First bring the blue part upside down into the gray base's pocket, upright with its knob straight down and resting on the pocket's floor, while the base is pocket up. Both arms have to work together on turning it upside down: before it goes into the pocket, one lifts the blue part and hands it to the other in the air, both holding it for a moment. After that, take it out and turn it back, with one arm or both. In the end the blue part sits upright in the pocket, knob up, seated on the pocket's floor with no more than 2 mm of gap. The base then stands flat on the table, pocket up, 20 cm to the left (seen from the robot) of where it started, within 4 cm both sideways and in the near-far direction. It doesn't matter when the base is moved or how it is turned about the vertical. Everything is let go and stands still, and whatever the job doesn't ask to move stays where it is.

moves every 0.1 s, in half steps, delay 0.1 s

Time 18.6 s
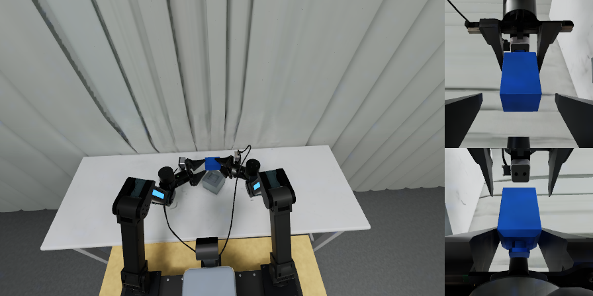C551 R491700390411503545499400504046 L482698385585501553500600499079

L517504511498498500492
L513504509
L513504511
L509504509
L509504507498500500490
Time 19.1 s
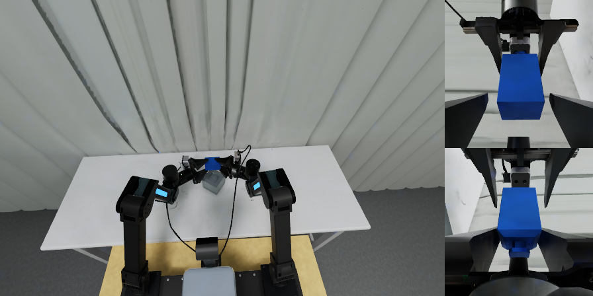C551 R491700390411503545499400504046 L486698387585501553500600499071

L511504509498500500490
L507504507498498500466
L504504502496498500471
L500504502496498500484
L500502502498498500488
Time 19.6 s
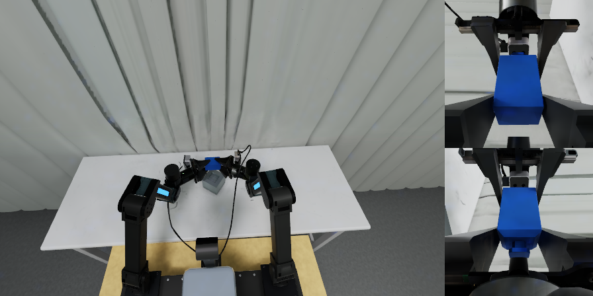C551 R491700390411503545499400504046 L487699388585501553500600499046

L500502502498498500488
L500502502498498500488
hold
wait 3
R500498500500500498514
R498498500500500498513
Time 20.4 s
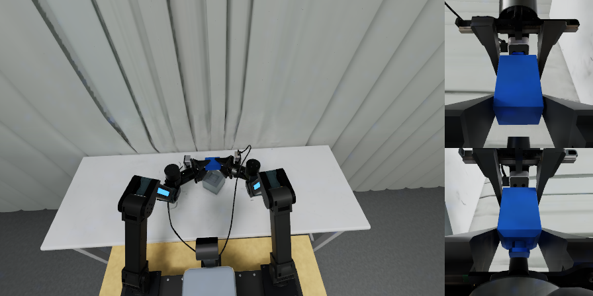C551 R491700390411503545499400505048 L487699389584502554500600497046

R498500500502500500510
L502496496
L502496496
R500504500 L502496496
R500504500 L502496496
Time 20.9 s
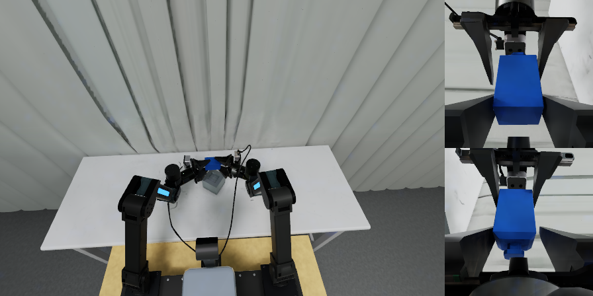C551 R491699390411502545499400503058 L487699389584502555500600497046

R515504493498500500525
R529504484498500500525
R552498476500500500514 L500500500502502504490
R567488471 L500502500503504508490
R556488475 L500502500503504510490
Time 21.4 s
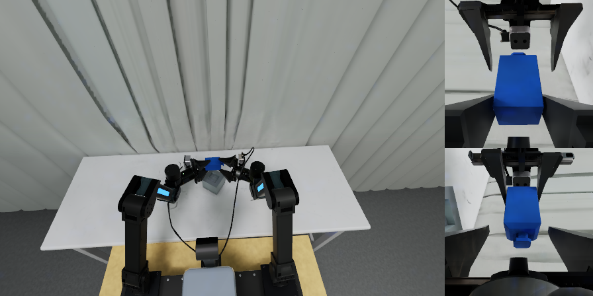C551 R498701387411504545499400506083 L487700388585502553499600497046

R552490478 L502504502506506521490
R554490480 L504508502509508531490
R547490488 L504512500511512539490
R535492495 L504516500510514543490
R521492494 L502520498510514543490
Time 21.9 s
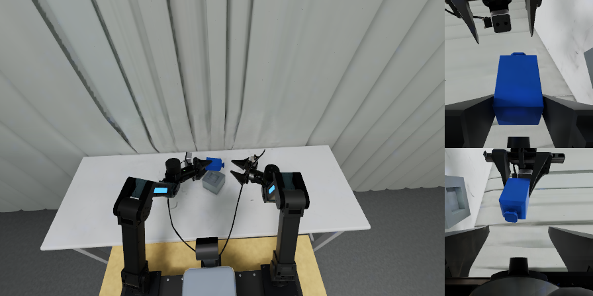C551 R511700384411503546499400505083 L488700389586517548479598504046

R518492496 L502520496510514543490
R518492498 L504520496510514545490
R518492498 L504518498512512545490
R518492498 L502520498512512545490
R518492498 L500520498510512545490
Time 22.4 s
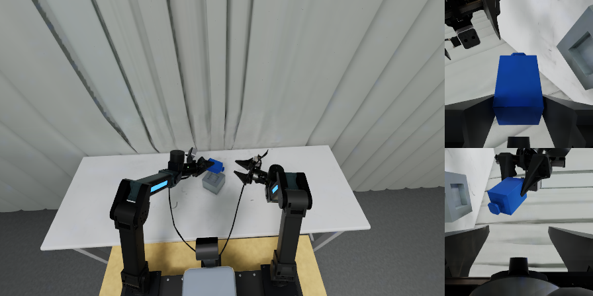C551 R516700383411503545499400505083 L490704389580543541447583516046

R520492498 L500516498510514545490
R520494498 L500516498510514543490
R518494498 L500518498510514543490
R516494497 L500522496508514545490
R512496497 L500524496508514545490
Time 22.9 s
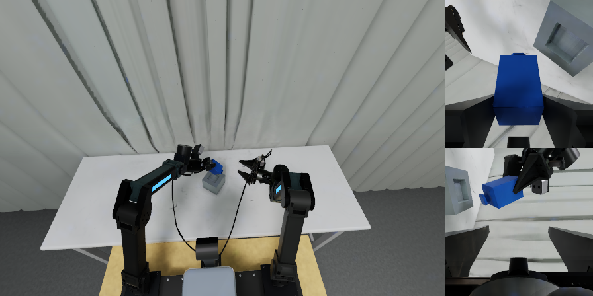C551 R520700383411502545499400504083 L491706389569562538427563529046

R508496497 L498524496508514545490
R504496498 L496524498508512545490
R500496498 L496524498508512545490
R500496498 L496522498508514545490
R500496498 L496520498508514545490
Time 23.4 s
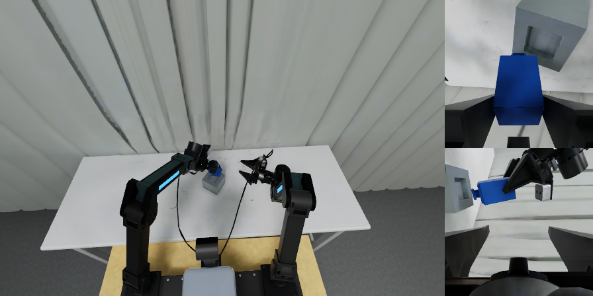C551 R521700383411502545499400504083 L492709389549579538415533541046

R502496498 L496520498508512545490
L496520498506512543490
L494516498505508533490
L492514497504506524490
L492510499501502514490
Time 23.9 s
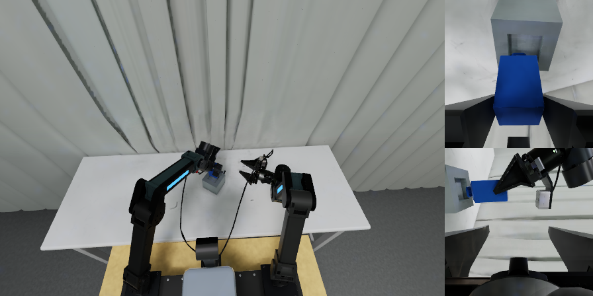C551 R521699383411502545500400504083 L492712389529587540414505551046

L496506500499500508490
L496504498
L496504498
L498506498
L498506498
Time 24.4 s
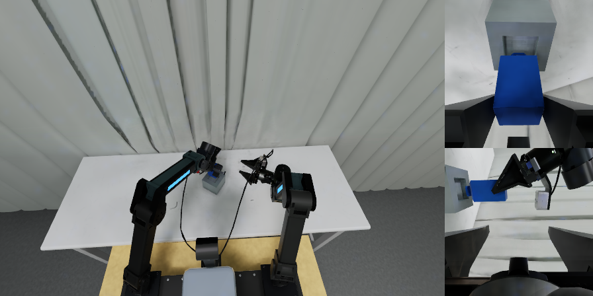C551 R521699383411502545499400504083 L492713389526588541414501551046

L498504498
hold
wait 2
L500508500
L500514500
L498520500
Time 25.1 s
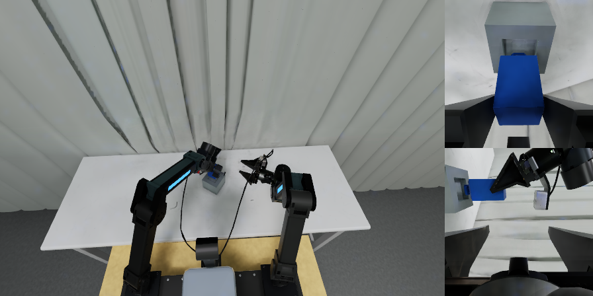C551 R521699383411502545499400504083 L492714389525588540414501551046

L498520500500502500490
L500518502
L498516504
L498514502
L498514502
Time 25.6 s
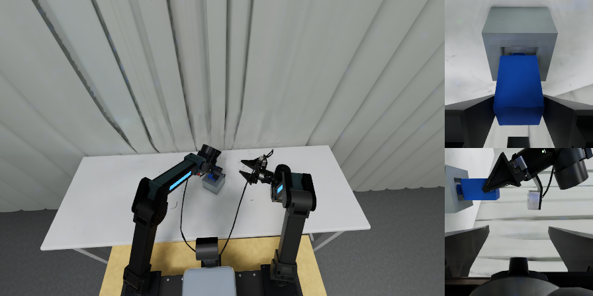C551 R521699383411502545499400504083 L491718389524588540414500552046

L500512502
L500510502
L500506500500500498514
L500504500500500498513
L498502500500500498509
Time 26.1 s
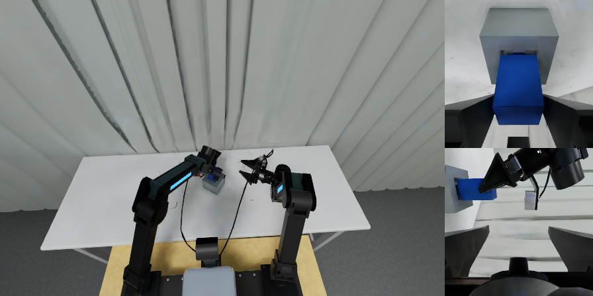C551 R521699383411502545499400504083 L491720389525588540414500552057

hold
hold
hold
hold
hold
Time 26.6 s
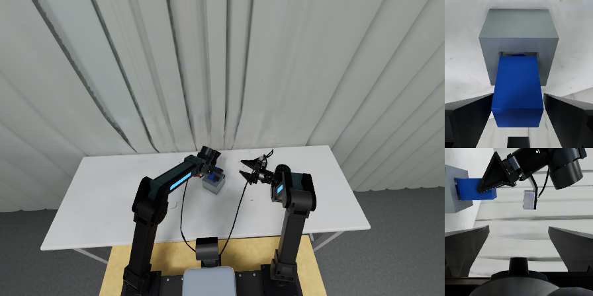C551 R521699383411502545499400504083 L491720389525588540414501552057

hold
hold
L500498500500500500476
L500500500500500500476
L500500500500500500486
L500500500500500500488
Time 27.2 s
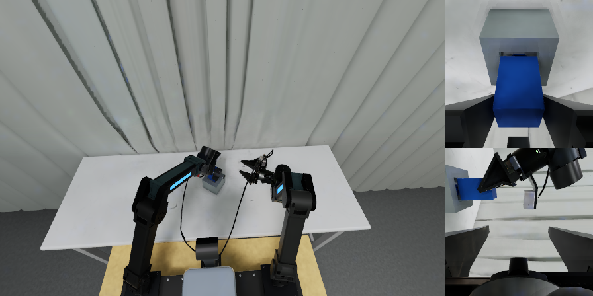C551 R521699383411502545499400504083 L491720389525588540414501552046

L500500500500500500488
L500500500500500500488
L500488500
L500476500498498496490
L500464500495494484490
L502456502493490469490
L504466500491488461490
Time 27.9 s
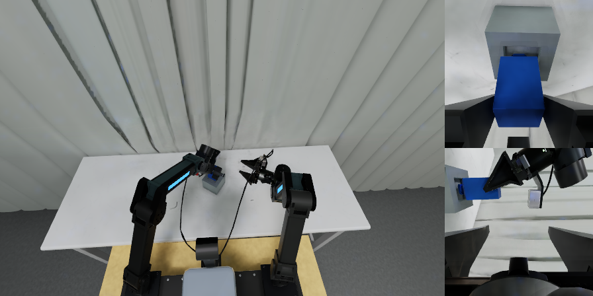C551 R521699383411502545499400504083 L492716388530587539414507551046

L502478500489486459490
L504484500490486457490
L506482500492488457490
L508478503492488455490
L508478505492486455490
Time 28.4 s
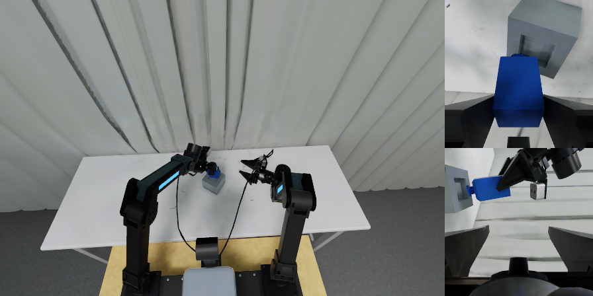C551 R521699383411502545499400504083 L490712388552578536416538539046

L506478504492486455490
L506476504492488455490
L506476504492488455490
L506474504492488455490
L506474504492486455490
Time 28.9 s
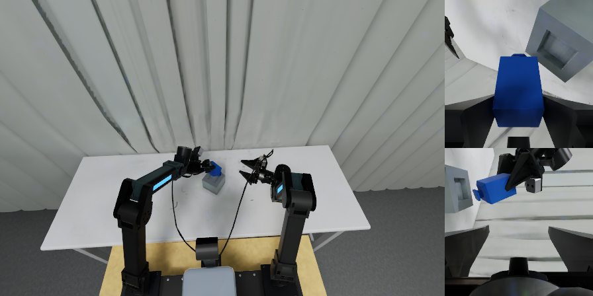C551 R521699383411502545499400504083 L489709389570560538430567525046

L504472504494486455490
L504472504494488455490
L504472504494488455490
R490500499 L504472504492488455490
R482502499 L502478504492488455490
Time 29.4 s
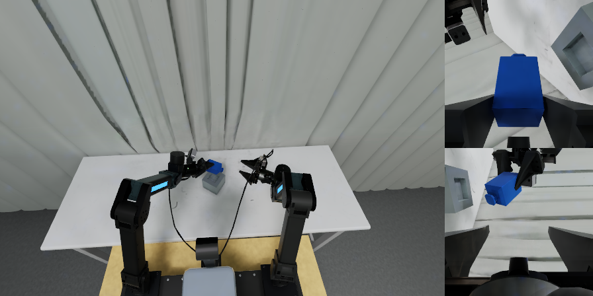C551 R521699383411502545499400504083 L489705389582537544454588513046

R466502499 L500480504492488457490
R460502501 L500480504491488459490
R468502501 L502482504495492469490
R476502502 L500486504496494476490
R478502502 L500490502496494480490
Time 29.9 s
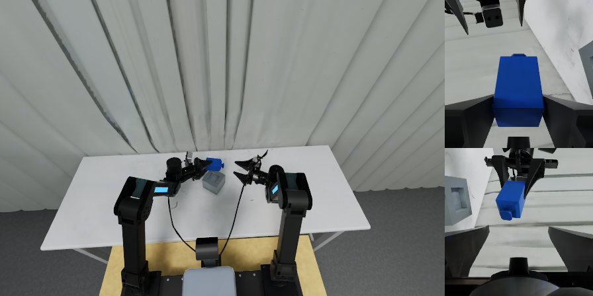C551 R514700382410502544499400504083 L488702390585516550480598504046

R478502502 L500494502496494482490
R482502502 L500494502497494484490
R484502503500500500500 L500496502497494486490
R490502501 L500498502499496490490
R490504501 L500498502499496490490
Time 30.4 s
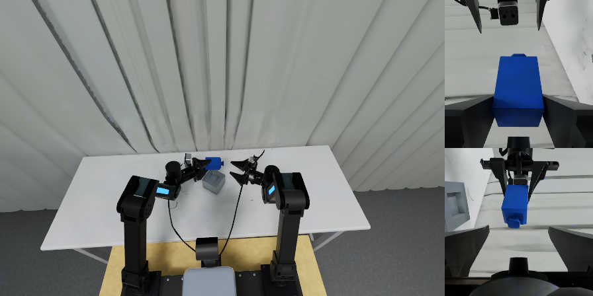C551 R509700381410502543499400504083 L488700390585506553493600500046

R488504501 L500498502497496488490
R484506501 L500496502497494486490
R492504503 L500498502499496490490
R498504504
R500504504
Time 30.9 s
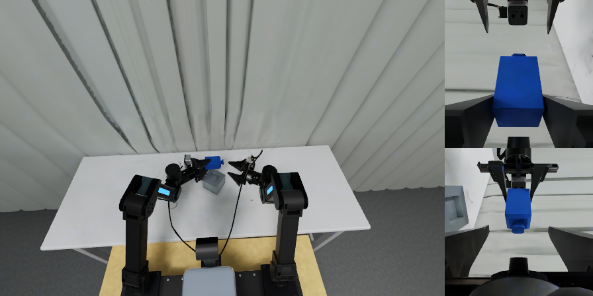C551 R507700381410502543499400503083 L488699390584501554500600498046

R500506504
R500506502
R500504502
R500504502
hold
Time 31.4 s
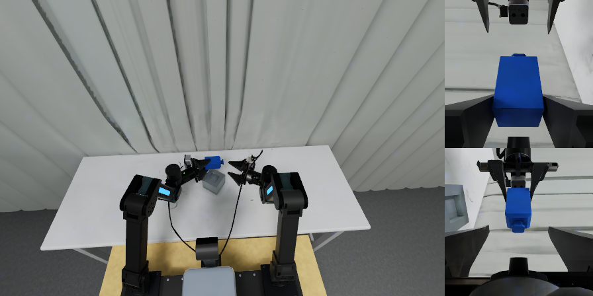C551 R507700381410502544499400504083 L487699390584500555500600499046

hold
hold
hold
R487498507
R473498516500498498500
R458500523
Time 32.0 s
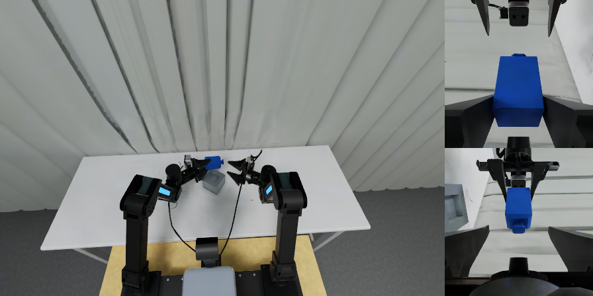C551 R506700382410502543499400503083 L488699390584500555501600499046

R456504524
R458504523500500498500
R477504514
R483504511500500500487
R481504510500500500487
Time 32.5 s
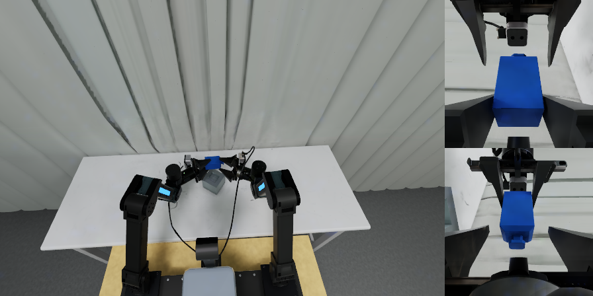C551 R496700387409503542498400503078 L488700390584500555501600499046

R479502510500500500493
R481502508
R487504509
R487504509
R494504505
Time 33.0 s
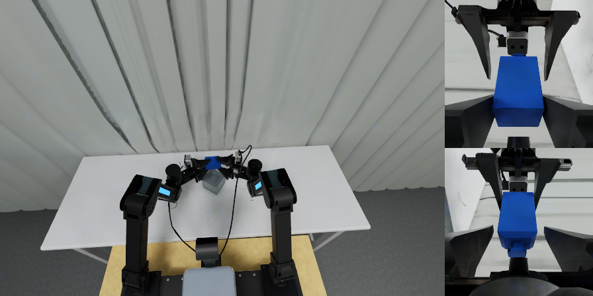C551 R492700389409503542498400502071 L488700390584500555501600499046

R492504503498500500491
R490504505498500500491
R492502505498500500495
R496502502498500500470
R500504502498502500470
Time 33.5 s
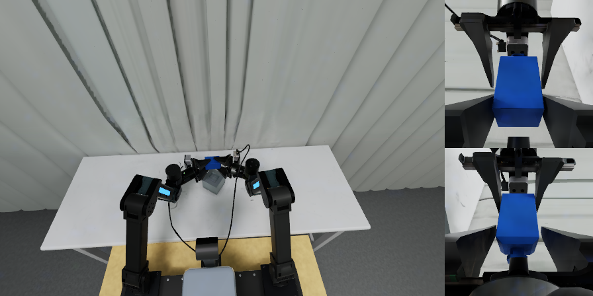C551 R490700390409503542498400502056 L488699390584500555501600499046

R500502502498500500484
R500502500498500500488
R500502500498500500488
R500502500498500500488
hold
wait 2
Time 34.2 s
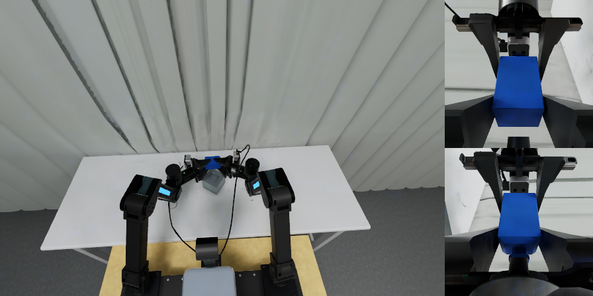C551 R490700390409503542498400503046 L488699390584500555501600498046

hold
L500500500500500500514
L500500500500500500514
L500500500500500500510
R500496500
R500496500
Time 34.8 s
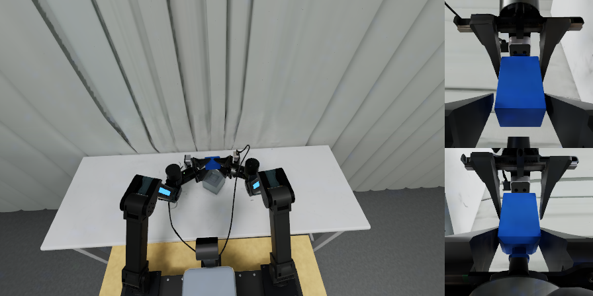C551 R490701390409504542498400505046 L488700390584500555501600498058

R500496500
R500496500
L489500491500500500526
L475500482500500500526
R500500500504498496490 L454494468502500502514
R500502500507496493490 L441486461
R500504500507496491490 L449486466
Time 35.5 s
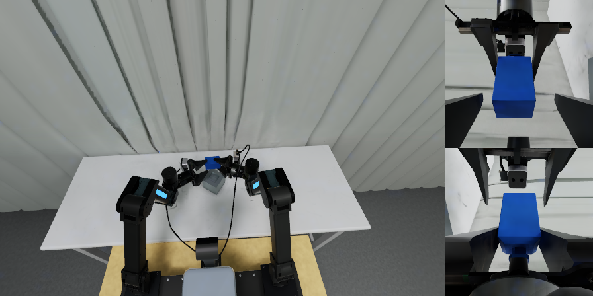C551 R490701390409504542496400503046 L480700385583502556500600497083

R498506496509492487490 L451486462506500504500
R498506496512490481490 L449482456507498509500
R498508496512488479490 L445480457507496511500
R500510496514488479490 L445482457507496515500
R500514496514486477490 L444482455507494517500
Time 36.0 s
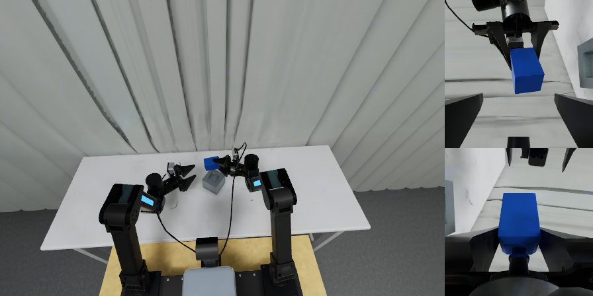C551 R489703390408513536484402494046 L467697376580505559493600501083

R498512496516486477490 L446482453507494517500
R499512494516486475490 L446482453507494517500
R499512492516484475490 L446482453507494517500
R501512492514484477490 L447484456507496517500
R499512492514484477490 L448486454507496517500
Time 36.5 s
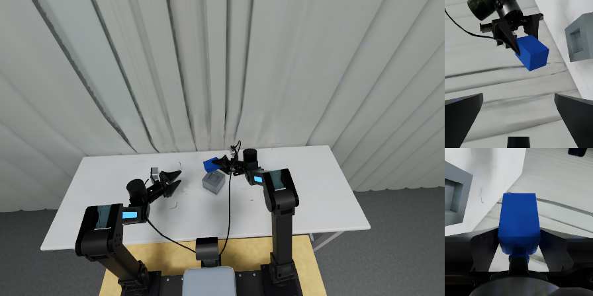C551 R489705390408525530468407482046 L454692366576510565481598506083

R499512492514484477490 L446484451507494517500
R499510494516486477490 L448484454505494516500
R499512494518484473490 L448484454507494517500
R499514494519482469490 L448486450506494519500
R501512492514486479490 L467492463505496514500
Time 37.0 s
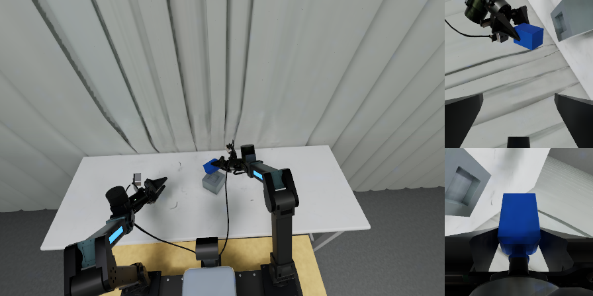C551 R489708390411539524455417467046 L441687356569516571467594510083

R501518490512486477490 L478496472505496514500
R499520492514484471490 L478494476507494517500
R497522494519480465490 L478490478508492521500
R499526490519480465490 L481494482508490521500
R501528490519480465490 L481496484508490521500
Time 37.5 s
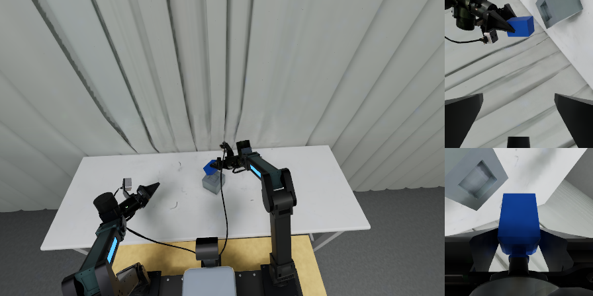C551 R489710390419555520443435450046 L434685350562521576454588513083

R501526492519480465490 L479496486508488523500
R501524492519480465490 L479494484508488523500
R501524492517480465490 L479494484508488521500
R501524492517480465490 L479494484508490521500
R503522492517480467490 L481494486508490521500
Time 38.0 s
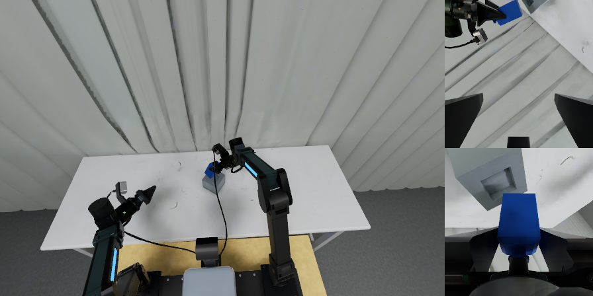C551 R489715389433572520438461432046 L430684346550525583438577515083

R502516494510486477490 L489496491505492514500
R502516494508488481490 L489498491503494510500
R502516494510488479490 L489496491505494512500
R501516492510488477490 L489496489505494512500
R500516494512486475490 L491496491505494510500
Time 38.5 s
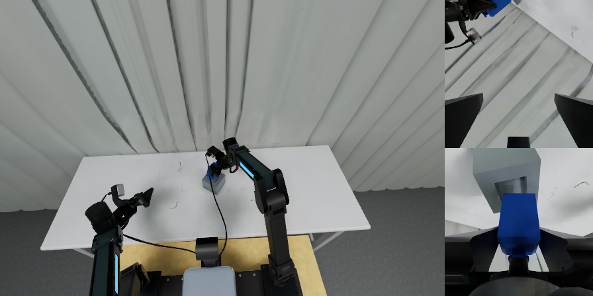C551 R490718389447582523441484421046 L427683344542527587427567514083

R500516496514484473490 L491496493503494508500
R500516496510486477490 L494496496502496504500
R500514494505490482490 L498498496
R504510494501494490490
R504508494
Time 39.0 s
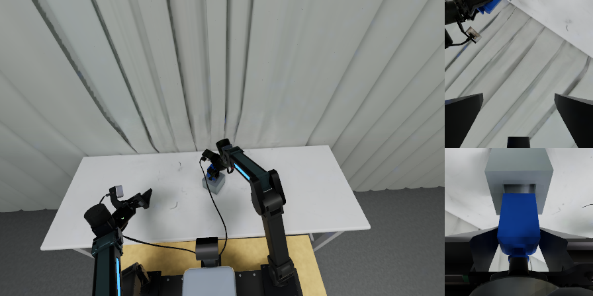C551 R490720389458587527446500416046 L426683343539527588425565514083

R502506494
R500506494
R500506494
R500506494
R500504496
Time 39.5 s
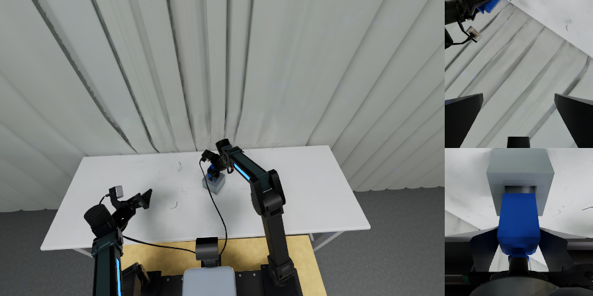C551 R490721389459587526447500415046 L426683343539527588425565513083

hold
hold
hold
R498506498
R496510496502502502490
R496512498
